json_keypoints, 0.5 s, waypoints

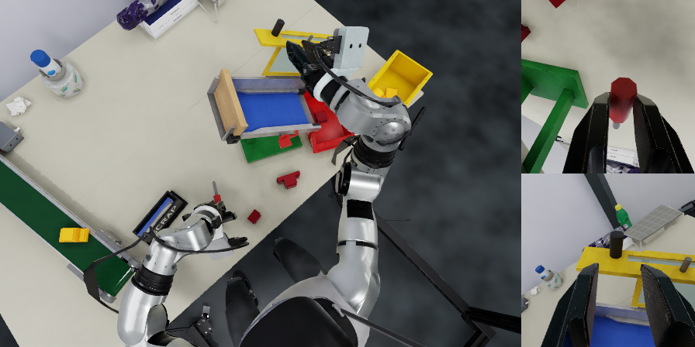R 381 -298 351, 98 -13 -15, -18 -87 -46, 31. L 289 -28 101, 28 -36 -89, 36 90 -25, 16. Camera 136 -33 823, 21 -16 -96, -60 -80 0
{"right": {"points": [263.0, -282.6, 368.8, 385.4, -275.2, 363.1, 376.2, -320.0, 339.7]}, "left": {"points": [255.0, 16.0, 207.2, 295.1, -11.6, 96.1, 282.1, -43.5, 105.0]}}

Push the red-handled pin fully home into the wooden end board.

{"right": {"points": [297.3, -272.5, 376.6, 419.5, -276.6, 364.7, 404.6, -320.5, 341.1]}, "left": {"points": [240.6, 7.2, 253.6, 267.5, -56.6, 155.0, 261.7, -72.5, 165.7]}}
